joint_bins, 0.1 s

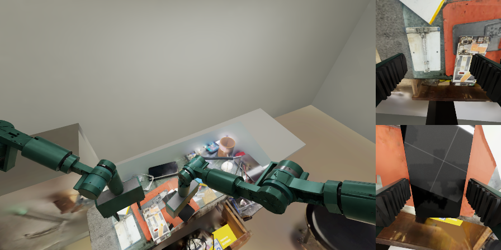R joints -43 115 71 -10 -3 55 -1, 403 28 40, 9 6 -99, 75 -66 3, 69. L joints 11 64 27 -107 -71 62 -133, 349 236 126, -3 0 -100, 51 -86 -2, 79. Torso joints 31. Base. Camera 59 -1 862, 74 0 -68, 0 -100 0

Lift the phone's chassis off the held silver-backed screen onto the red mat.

130 128 126 129 131 130 128 185 128 128 128 128 128 128 128 255 126 128 128 128
